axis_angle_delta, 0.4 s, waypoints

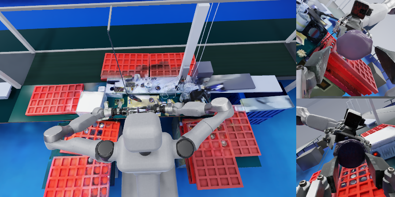R 340 38 419, -1 100 0, 94 1 -34, 43. L 340 71 418, 5 -100 -2, -70 -5 71, 66. Camera -148 -28 1544, 46 0 -89, -3 -100 -2

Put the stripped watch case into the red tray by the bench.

right position: 0.0 0.0 0.0; gripper: 2.9
left position: -0.1 -0.3 0.0; rotation: 0.11 0.29 0.95 0.4; gripper: 2.9
